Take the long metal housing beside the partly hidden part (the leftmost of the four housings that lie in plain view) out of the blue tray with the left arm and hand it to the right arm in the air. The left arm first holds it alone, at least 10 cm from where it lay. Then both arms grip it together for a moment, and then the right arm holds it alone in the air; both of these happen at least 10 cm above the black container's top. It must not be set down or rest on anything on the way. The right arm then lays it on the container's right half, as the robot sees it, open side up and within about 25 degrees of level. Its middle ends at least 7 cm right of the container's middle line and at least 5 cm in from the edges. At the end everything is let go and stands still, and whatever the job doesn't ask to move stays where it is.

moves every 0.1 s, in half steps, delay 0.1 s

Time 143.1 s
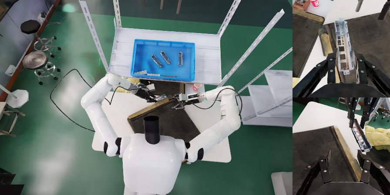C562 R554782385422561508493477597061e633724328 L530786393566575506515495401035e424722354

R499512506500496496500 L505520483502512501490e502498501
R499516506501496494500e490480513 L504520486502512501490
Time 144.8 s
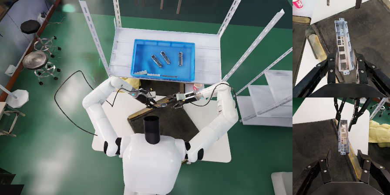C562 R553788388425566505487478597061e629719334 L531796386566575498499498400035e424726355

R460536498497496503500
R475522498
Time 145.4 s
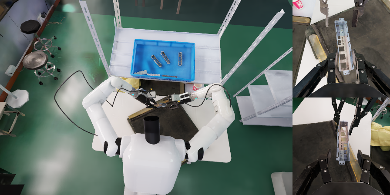C562 R545795388424565503486479597061e627722336 L531796386566575498499499400035e424725355

R487512499e497492503
R487508501
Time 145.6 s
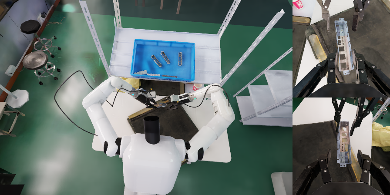C562 R543797388425566503486479597061e627722336 L531796386566575498499499400035e424725355

R485506500
R488510497
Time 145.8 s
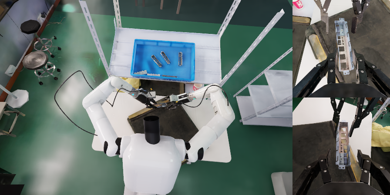C562 R542797389424565504486478597061e627722336 L531796386566575498499499400035e424725355

R491510496
R493508495499498502460
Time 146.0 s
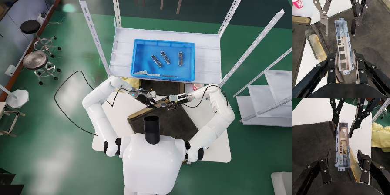C562 R541798389424565504486478597061e626722336 L531796386566575498499499400035e424725355

R498506495500498500460
R500504496498500499460
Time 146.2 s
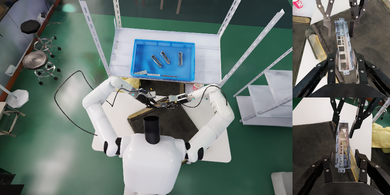C562 R541798389424565503485478597041e626723337 L531796386566575498499499400035e424725355

R499500497500500500469
R501500498500500500469
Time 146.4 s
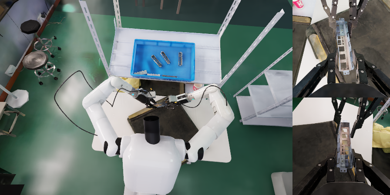C562 R541798388424565503485479597032e626723337 L531796386566575498499499400035e424725355

R500500500500500500469
hold
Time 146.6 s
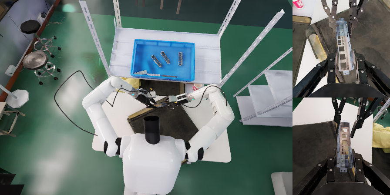C562 R541798388424565503486479597032e626723336 L531796386566575498499499400035e424725355

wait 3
L501500498500502500527
L501500498500502500527
L500498500500500500523
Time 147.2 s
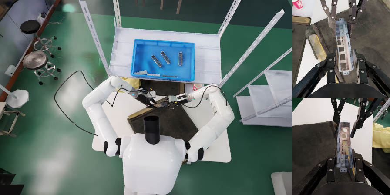C562 R541798388424565503486479597032e626723337 L532795385566575497498498400054e424725355

L496496505499498502507
L491480505
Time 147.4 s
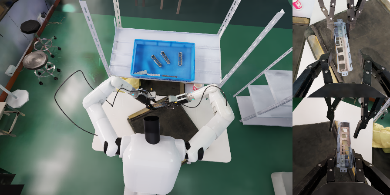C562 R541798388424565503486479597032e626723337 L532795385566575497498498400059e425725355

L487464505
L484450506
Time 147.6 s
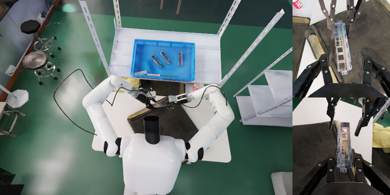C562 R541798388424565503486479597032e626723337 L531793385565576497498498400060e425723355

L482442507
L480442507
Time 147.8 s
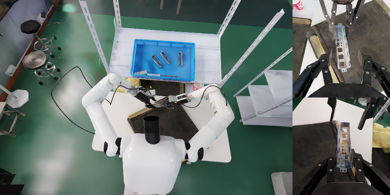C562 R541798388424565503486479597032e626723337 L530787385565576497498498400060e425720355

L481444505e493450491
L487468505e492464492
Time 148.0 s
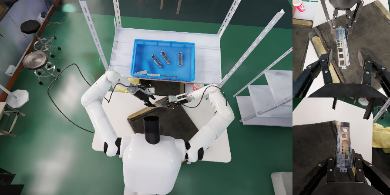C562 R541798388424565503486479597032e626723337 L528781385565576497498498400060e425716355

L492490508
L493504506
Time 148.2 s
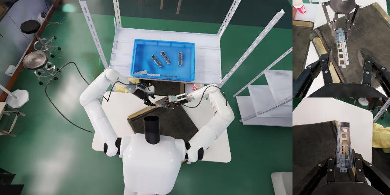C562 R541798388424565503486479597032e626723337 L528778386566575497498498400060e424713354

L496502505
L496502505
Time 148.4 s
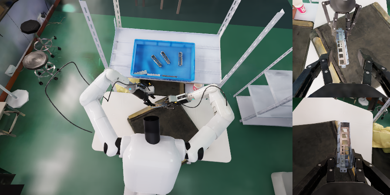C562 R541798388424565503485479597032e626723337 L527778386566575497498498400060e424713354

L496502505
L496502505
L496502505
L496502505
L496502505
hold
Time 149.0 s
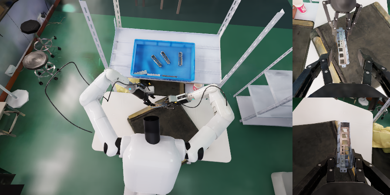C562 R541798388424565503485479597032e626723337 L527778386565576497498498400060e424713354

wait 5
R522512483497504503490
R546526470494508504490
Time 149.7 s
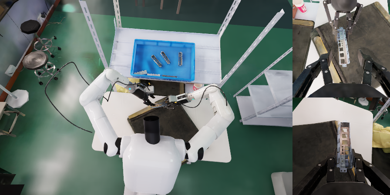C562 R541798388424565503486479597032e627723336 L527778386565576498499498400060e424713354

R537524475494506504490
R534520476494508504490
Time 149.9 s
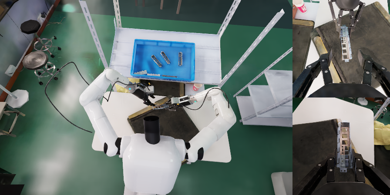C562 R546801385423564504488480597032e630725333 L527778386565576498499498400060e424713354

R542522468493510506490
R555532463493512506490
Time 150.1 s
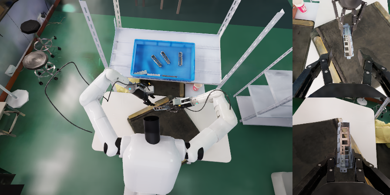C562 R549803383422563504491482598032e632726330 L527778386565576498499498400060e424713354

R554532460491512505490
R555530458492512503490
